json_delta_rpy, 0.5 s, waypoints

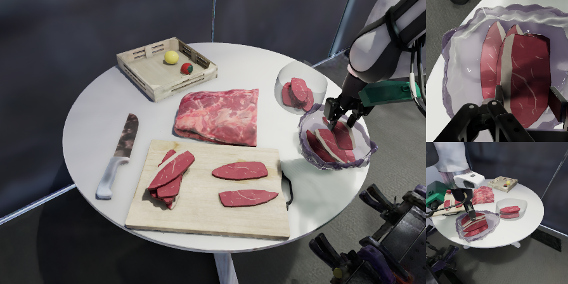R 446 -147 101, 0 1 -100, 44 90 0, 56. Camera 227 501 606, 54 -46 -71, -62 -78 3

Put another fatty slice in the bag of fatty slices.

{"arm": {"position": {"x": 3.9, "y": -6.9, "z": -45.2}, "rotation": {"roll": -0.4, "pitch": 0.0, "yaw": 0.3}, "grip": 0.30}}
